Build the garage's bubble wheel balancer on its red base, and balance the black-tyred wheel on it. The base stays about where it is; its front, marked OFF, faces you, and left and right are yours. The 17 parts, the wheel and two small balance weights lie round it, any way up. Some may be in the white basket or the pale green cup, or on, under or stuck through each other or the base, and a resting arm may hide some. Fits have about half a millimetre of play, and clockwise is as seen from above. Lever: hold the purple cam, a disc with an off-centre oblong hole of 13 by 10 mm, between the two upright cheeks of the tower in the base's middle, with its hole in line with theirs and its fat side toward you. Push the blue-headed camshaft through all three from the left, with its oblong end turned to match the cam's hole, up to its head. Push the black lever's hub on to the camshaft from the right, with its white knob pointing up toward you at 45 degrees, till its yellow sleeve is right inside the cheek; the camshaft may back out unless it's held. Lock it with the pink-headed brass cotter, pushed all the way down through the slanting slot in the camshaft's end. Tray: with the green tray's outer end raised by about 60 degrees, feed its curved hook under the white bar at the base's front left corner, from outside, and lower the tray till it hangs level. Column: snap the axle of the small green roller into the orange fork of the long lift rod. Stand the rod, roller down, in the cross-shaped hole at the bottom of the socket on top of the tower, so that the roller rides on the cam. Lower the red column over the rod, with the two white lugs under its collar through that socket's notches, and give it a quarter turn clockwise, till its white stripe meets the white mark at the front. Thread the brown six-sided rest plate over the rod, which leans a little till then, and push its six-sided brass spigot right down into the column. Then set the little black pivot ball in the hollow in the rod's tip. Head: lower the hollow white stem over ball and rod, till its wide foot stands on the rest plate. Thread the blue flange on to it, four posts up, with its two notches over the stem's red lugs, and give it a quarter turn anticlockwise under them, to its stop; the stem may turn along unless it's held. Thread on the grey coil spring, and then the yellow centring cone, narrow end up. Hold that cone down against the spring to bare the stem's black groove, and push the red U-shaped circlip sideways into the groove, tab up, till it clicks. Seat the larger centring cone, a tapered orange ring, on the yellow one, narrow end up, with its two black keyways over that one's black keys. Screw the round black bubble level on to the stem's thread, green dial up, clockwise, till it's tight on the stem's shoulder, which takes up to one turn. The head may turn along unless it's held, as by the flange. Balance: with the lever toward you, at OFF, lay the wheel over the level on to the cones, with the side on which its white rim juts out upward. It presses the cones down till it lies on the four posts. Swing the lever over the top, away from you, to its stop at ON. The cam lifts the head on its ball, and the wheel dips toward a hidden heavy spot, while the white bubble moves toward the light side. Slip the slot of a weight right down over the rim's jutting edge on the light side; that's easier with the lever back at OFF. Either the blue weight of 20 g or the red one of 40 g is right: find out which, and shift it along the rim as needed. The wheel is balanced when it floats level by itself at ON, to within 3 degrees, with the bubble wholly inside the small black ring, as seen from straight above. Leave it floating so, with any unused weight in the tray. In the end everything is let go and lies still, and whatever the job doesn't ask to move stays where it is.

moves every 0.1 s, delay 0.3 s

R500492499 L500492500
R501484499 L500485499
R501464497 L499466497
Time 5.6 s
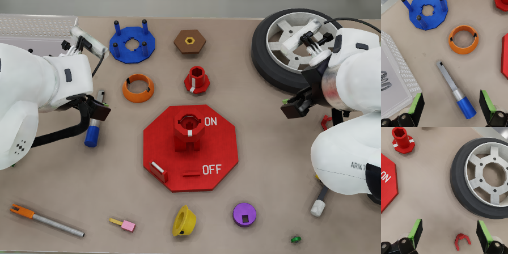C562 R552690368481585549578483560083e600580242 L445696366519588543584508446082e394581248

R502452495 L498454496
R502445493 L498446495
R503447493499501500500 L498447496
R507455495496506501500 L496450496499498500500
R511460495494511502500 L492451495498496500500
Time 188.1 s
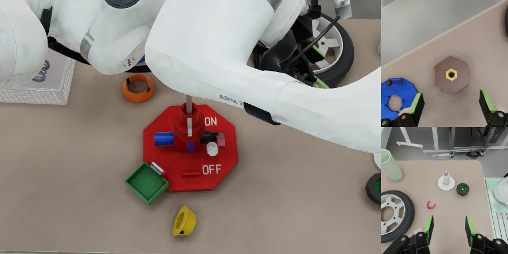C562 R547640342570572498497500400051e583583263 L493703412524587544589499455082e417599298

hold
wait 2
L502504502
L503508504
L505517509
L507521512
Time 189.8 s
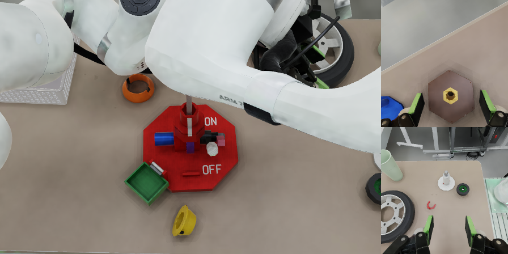C562 R547640342570571498497500400051e583583263 L496713417523587544589499455075e422608305

L500500500500500500460
L500500500500500500460
L500500500500500500460
hold
R507494500 L500495500
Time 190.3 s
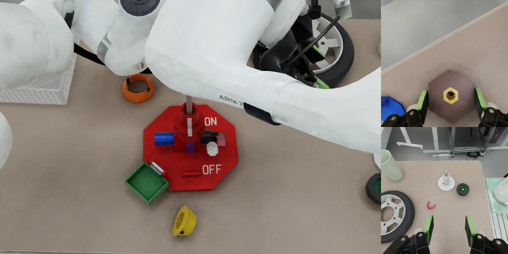C562 R547640342570571498497500400051e584582262 L496713418523587544589499455068e422608305

R514489500 L500490500
R530475500 L500474498
R542466499 L500463497
R547462500500499500500 L499450492
R545465500 L499447489499501500490
R532476500 L500444484
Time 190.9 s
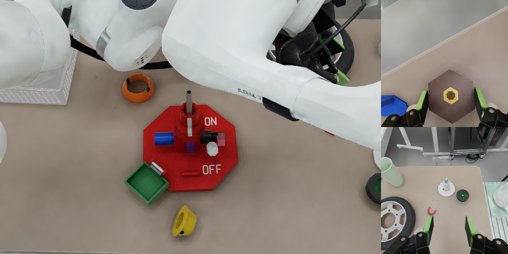C562 R558631342570571497496500400051e587581258 L497704417523586545589500455068e420604302

R521485500 L500445481499502500490
R507495500 L500448475
R502499500 L499449471
L499453465
L499456461499501501490
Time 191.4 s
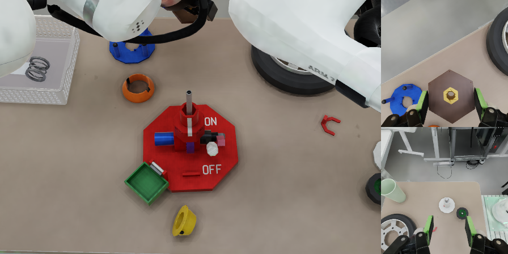C562 R573619342570571498497500400051e593580250 L497675410524587544589499454068e414593289

L500464455
L500468452
L500478446500501500490
L500483443
L500492441
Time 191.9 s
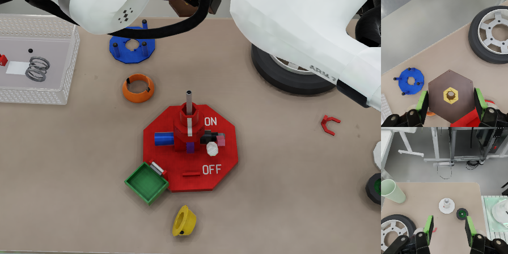C562 R573619342570571498497500400051e593580249 L497652386523587543588500452068e407584267

L499497442499501500490
L499507444
L500512447
L500513463
L500509477
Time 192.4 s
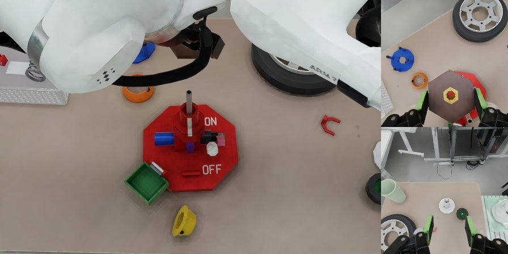C562 R573619342570571498497500400051e593580249 L497649359523588542587500451068e401581248

L499504494
L501501497
hold
hold
L500500500501501499490
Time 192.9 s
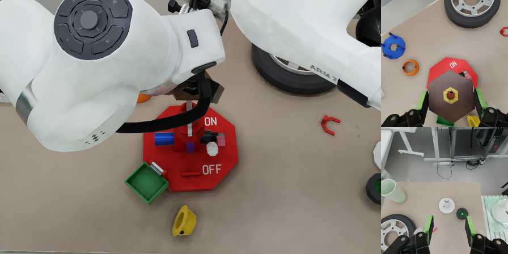C562 R573619342570571498497500400051e593580249 L497653348523587542587500451068e397581240

L500501500
L500504499
L500504500
L501504500
L501504500
L501504501
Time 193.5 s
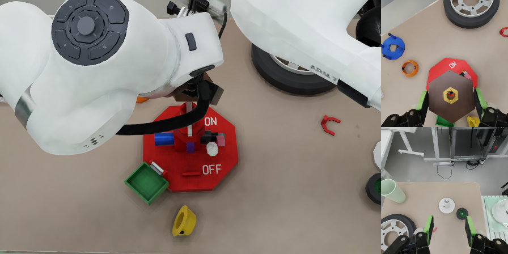C562 R573619342570571498497500400051e593580249 L497654347524587543587500450068e397581239

L500504501
L500504501
L500503501
hold
hold
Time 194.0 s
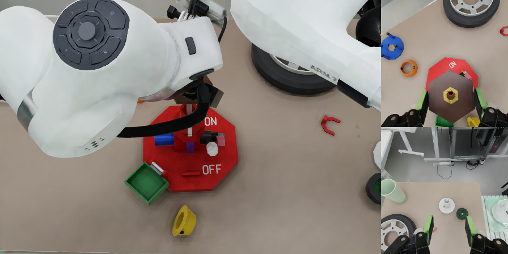C562 R573619342570571498497500400051e593580249 L497656348525587543587500450068e397581240

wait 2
L500505501
L500510501
L500518503501499500490
L500521504
L500524503500498500490
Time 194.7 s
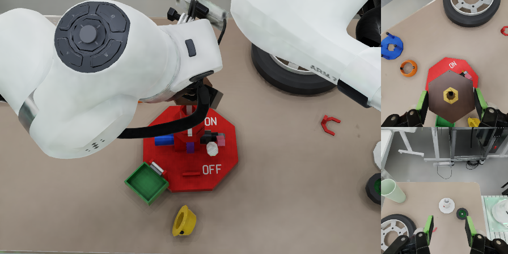C562 R573619342570571498497500400051e593580249 L497658348525587543587500450068e397581241

L500523503
L500517503
L500513502
L499505501
hold
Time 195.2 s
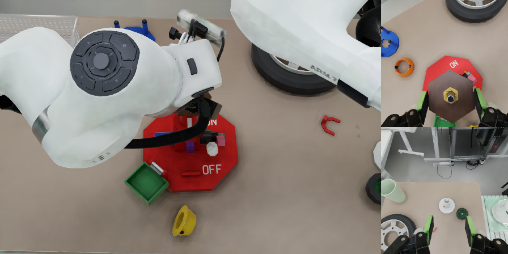C562 R573619342570571498497500400051e593580249 L497670349524587543588500452068e400581244

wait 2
L499500500
L500501500
L500503500
L500505500
L500506500
L500506501
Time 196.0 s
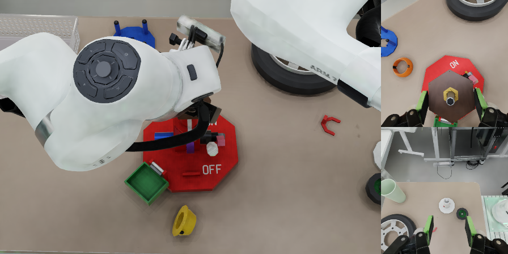C562 R573619342570571498497500400051e593580249 L497671349524587544588500452068e401581245

L500504501
L500503500
L500502500
hold
hold
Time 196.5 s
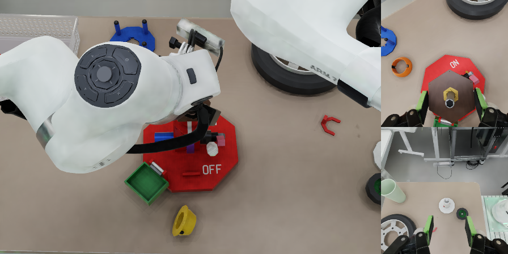C562 R573619342570571498497500400051e593580249 L497674349524587544588500452068e401581246

hold
L500504500
L501507500
L501510500
L500510500499500499490
L500507500
L500504500
L500504499
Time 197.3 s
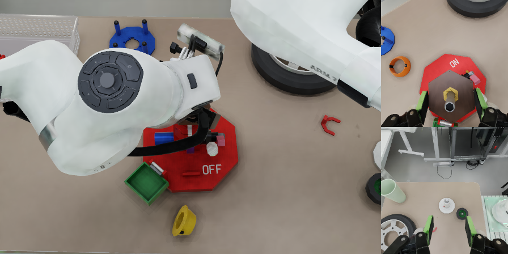C562 R573619342570571498497500400051e593580249 L497677349524587543588499452068e402581247

L500504499
L500504499
L500504499
L500504499
L500504499
L500504499
L500504499
L500504499
L500504499
L500504499
L500504499
L500504499
L500504499500500500514
L500504499500500500514
L500504499500500500514
L500502500499500500510
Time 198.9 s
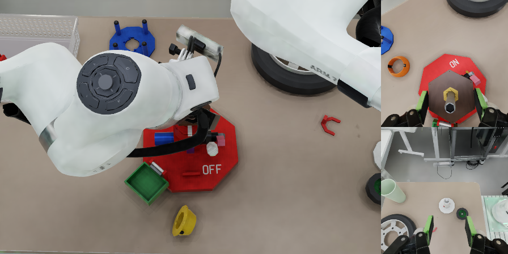C562 R573619342570571498497500400051e593580249 L497678349524587544588499452070e402581247

hold
hold
hold
hold
hold
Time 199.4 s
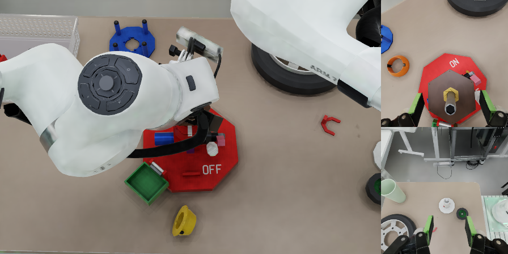C562 R573619342570571498497500400051e593580249 L497678349524587543588499453082e402581248

hold
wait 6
L499495498
L498490495
L490482490500500501460
L483479485500500501460
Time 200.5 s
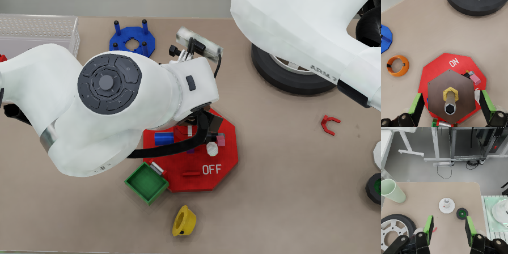C562 R573619342570571498497500400051e593580249 L497677349524587543588499452082e400581245

L466489486497500501460
L454501488495500502460
L445511500495501503467
L445512507495501503476
L445514515494500503485
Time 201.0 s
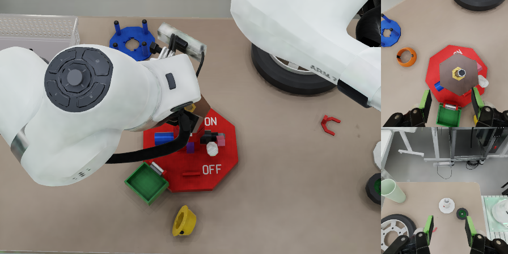C562 R573619342570571498497500400051e593580249 L481673344521590539588499452048e393582237

L446514521494500503493
L448514526495501503500
L449515529495501503500
L452515532494500503500
L453515534494500504500
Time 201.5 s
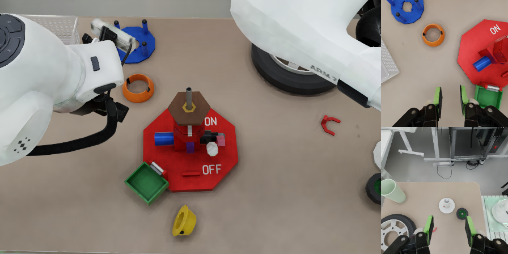C562 R573619342570571498497500400051e593580249 L452680353517594529588499452028e388582238

L454515537494501504500
L454515538495501503500
L456514539494500503500
L458514539494500503500
L460515542494500504500
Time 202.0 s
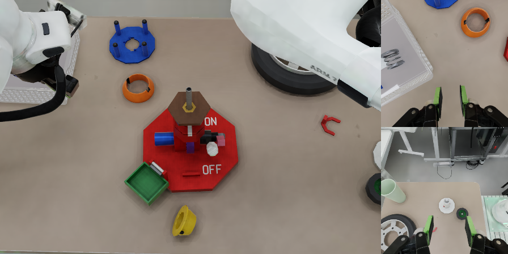C562 R573619342570571498497500400051e593580249 L429688370511597519587499451028e391581252

L460515544494500504500
L463515546494501503500
L467515548494501503500
L475515549494500503500
L482515551494500503500
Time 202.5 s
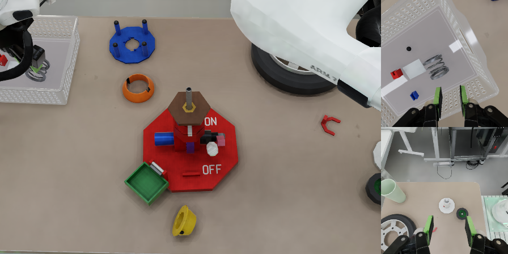C562 R573619342570571498497500400051e593580249 L407697391505600508587500451028e398586276

L491510539496500502500
L495506526497500501500
L499500509
L499498503
hold
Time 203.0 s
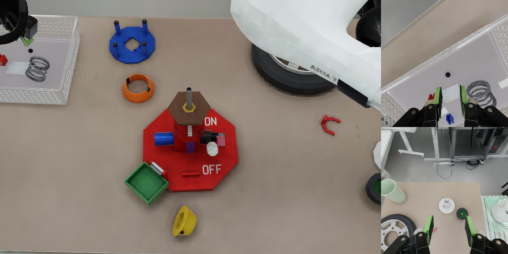C562 R573619342570571498497500400051e593580249 L399704412500600500587500450028e403597299

hold
hold
hold
hold
hold
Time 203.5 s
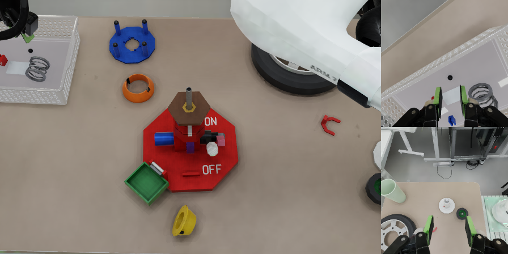C562 R573619342570571498497500400051e593580249 L399704413501600500587499451028e404599301

L499505500
L499509499500499501500
L500519500499499501500
L500525501498499502500
L500524502
L499518502
L499509500
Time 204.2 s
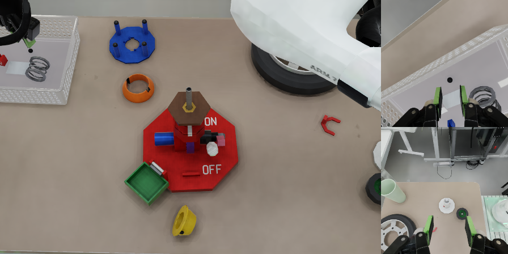C562 R573619342570571498497500400051e593580249 L399710412500600498588499452028e404600302

L500506500
L501503501500500500471
L501502501500500500471
L500501501500500500474
L500501501500500500483
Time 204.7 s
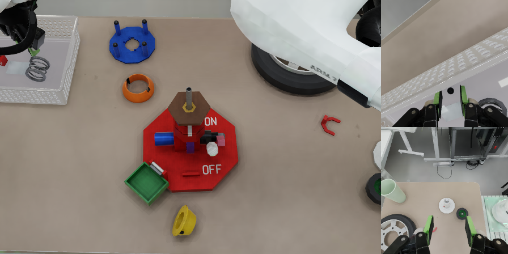C562 R573619342570571498497500400051e593580249 L399716412499600498588500452025e405602305

L500501501500500500490
L500501501500500500490
L500501501500500500490
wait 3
R504507501499498503500 L500495500
R508514501499497506500 L500490500
R518531502498494513500 L500476500
R523542501496492518500 L500466499
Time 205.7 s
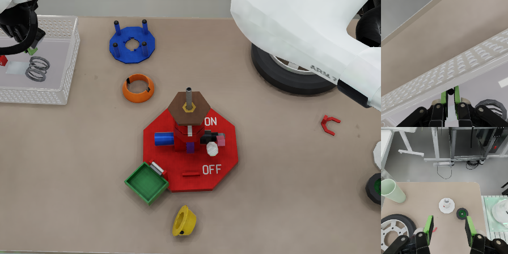C562 R574621342568573499499499400051e595580246 L399716413499600498588500452010e404601304

R529551502495491521500 L504462495
R528551503495490521500 L509465492
R526551503496490521500 L524470482
R526550502496490521500 L535472474
R526550502496490521500 L545474467500499500490
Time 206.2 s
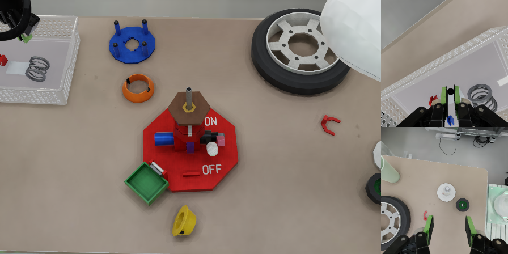C562 R585641343543590500514494401051e604581235 L401701412499600498588499452010e404597299

R525550503495491521500 L545475467
R525549504495491521500e508500503 L544476467
R525548504496490521500e506498511 L545475467
R526546504496491520500 L545475467501499501490
R524545504495491520500 L544475468
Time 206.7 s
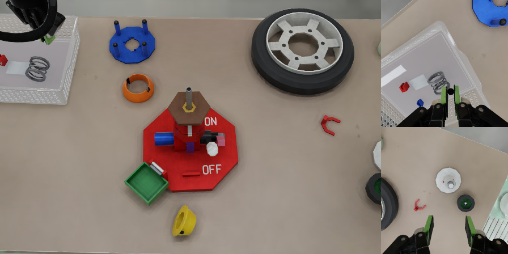C562 R599668343506600496533494406051e613583230 L424688397500600498588499452010e405589285

R516531505497494514500 L544476468
R510519505498496508500 L544476468
R501505503500498503500 L544476468501499500490
R502501502 L544475468
R501499502 L544475468
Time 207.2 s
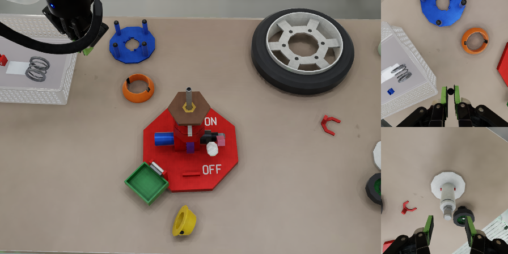C562 R609687344478597488546500411051e615582239 L449676380500600498588499453010e405585274

L544475469
L544475470
L544475469501499501490
L543475469
L543475469
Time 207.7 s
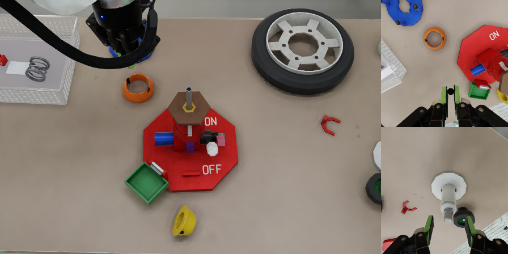C562 R610688344477597489546500411051e615581240 L477662362501600499589499454010e406583267

L536483475
L529491481501499500490
L513501492
L504503497
L498502500
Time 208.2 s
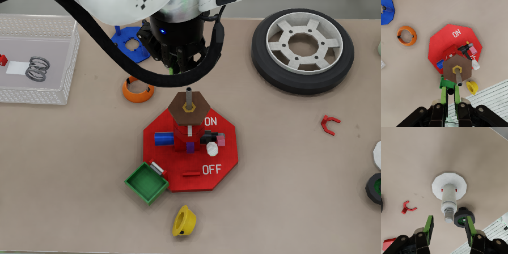C562 R610687345477597489546501411051e615581240 L495654349501600499589499454010e409583266

hold
L499498500
L499498500
L499498500
L499498500
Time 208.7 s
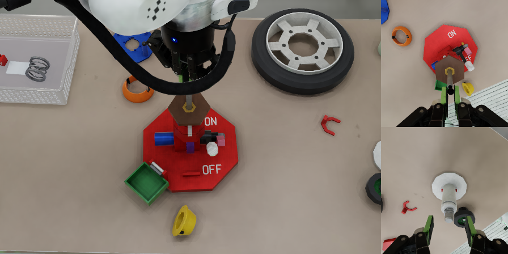C562 R610687345477597489546500411051e615581240 L497656348501600500589499454010e410583266

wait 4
L500501500
L500503500
L500505500
L500506501
L500505501
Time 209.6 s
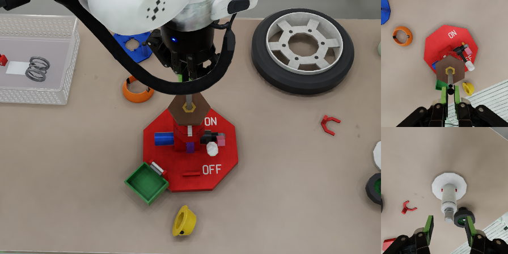C562 R610687345477597489546500411051e615581240 L496656348501600500589499454010e410583266

L501504501
L501503501
L501503501
L501502501
hold
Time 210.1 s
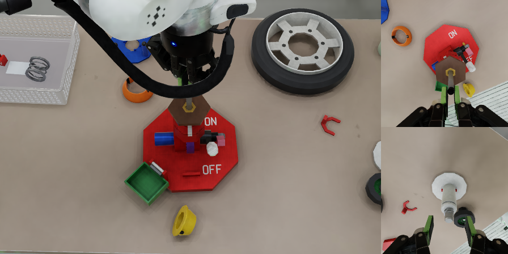C562 R610687345477597489546500411051e615581240 L496658348501600500589499455010e410583266

hold
hold
L500501500500500500514
L500500500500500500513
L500500500500500500513
L500500500500500500506
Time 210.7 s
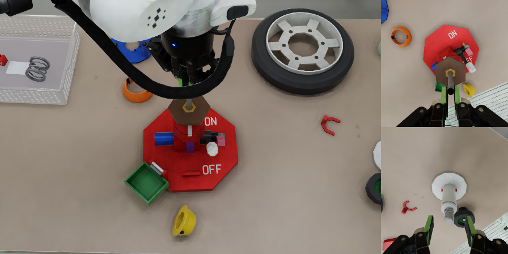C562 R610687345477597489546500411051e615581240 L496658348501600500589499455010e410583266

hold
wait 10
R499504499
R498508499
R496515499
R495519499
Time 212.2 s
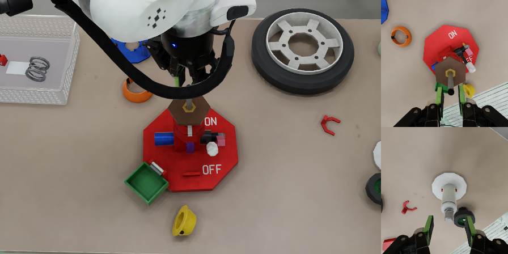C562 R609688344477597488546500411051e615581241 L496658348501600500589499455023e410583266

R495519498
R495517499
R496516499
R496517499
R495517499
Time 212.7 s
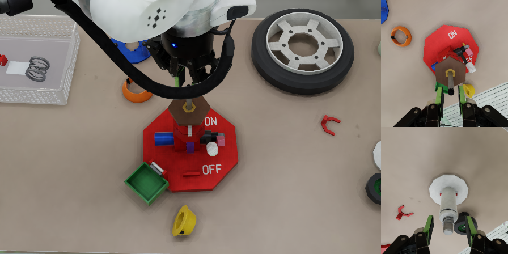C562 R608696343477597488546500411051e614581243 L496658348501600500589499455023e410583266

R495516499
R497511499
R498507500
R499502501500500501460
R499502500500500500460
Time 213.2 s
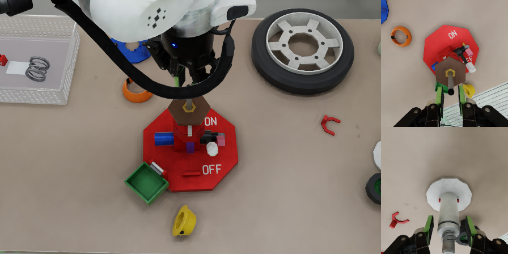C562 R606704342477597488546500411051e613581247 L496658348501600500589499455023e410583266

R500501501500500500460
R499500501500500500460
R499500500500500500465
R499500500500500500465
R500500500500500500465
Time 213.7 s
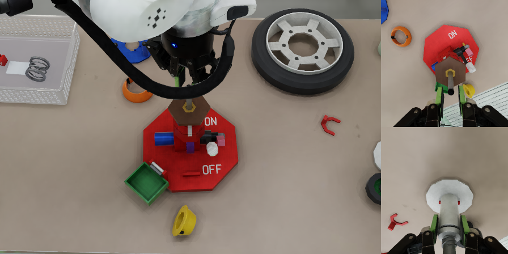C562 R606705342477597488546500411035e613581247 L496658348501600500589499455023e410583266

hold
hold
R500495500 L500496500
R500489500 L500492500
R498472502 L496483499
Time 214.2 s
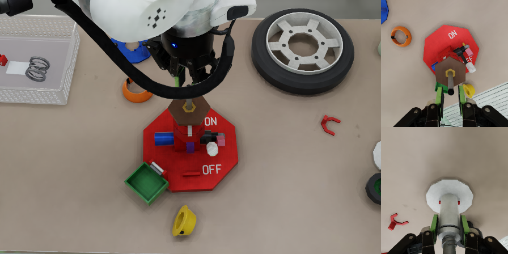C562 R605705342477597488546500411035e614581246 L497658348501600500589499455023e410583265

R496459504 L493477499
R490446507500499500490 L476481496
R486443509 L461490494
R479442509499499499490 L446499492
R474443508 L443500491
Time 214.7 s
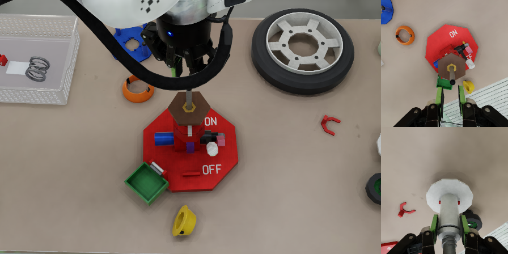C562 R603689345476596489547501412035e615581242 L493650348501600500589500455023e406583262

R465446506499498500490 L442502491
R462449504 L443502491
R456456502 L445502491
R453459501500499500490 L447501491
R448465498 L462501494
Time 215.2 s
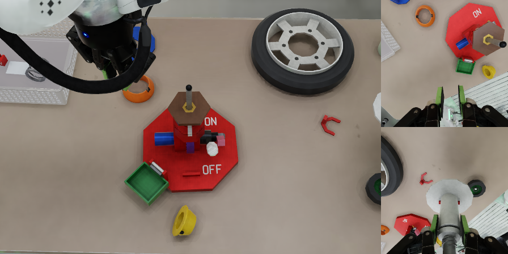C562 R586658349477597488549500413035e614581240 L460649343501600500589499455023e391581248

R445468497499499500490 L476501496
R442475496e483497510 L492501499
R441478496499499500490 L497501500
R440484495
R440486494500499501490
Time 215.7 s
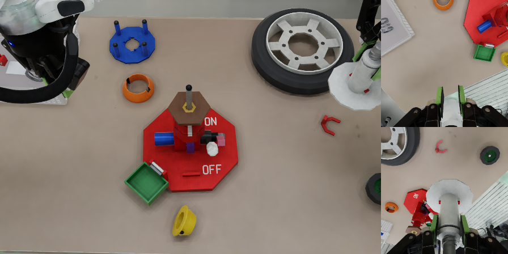C562 R557641348478597487551500414035e609580244 L446649341501600500589499455023e383582239

R438492494
R438495495500499500490
R437500497
R437502499499499500490
R441507504
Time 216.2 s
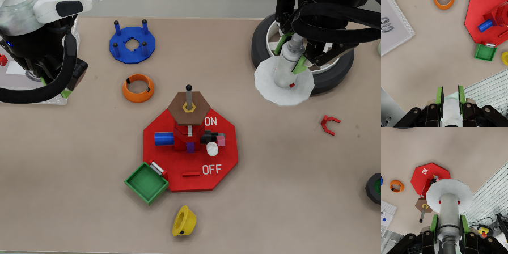C562 R527637345478597487553501415035e601580251 L446649341501600500589499455023e383582239

R444510509500499500490
R461509510
R475506507
R492500504
R497498500
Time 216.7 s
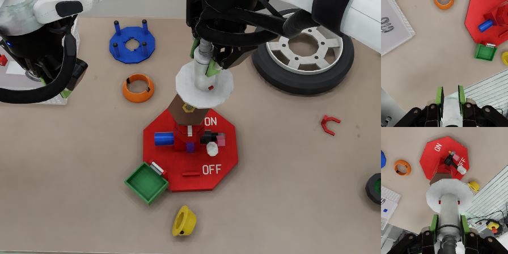C562 R497642348479597486554500416035e589581262 L446649341501600500589499455023e383582239

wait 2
R500502499
R500505498
R499513499499499501490
R499517499
R499524500
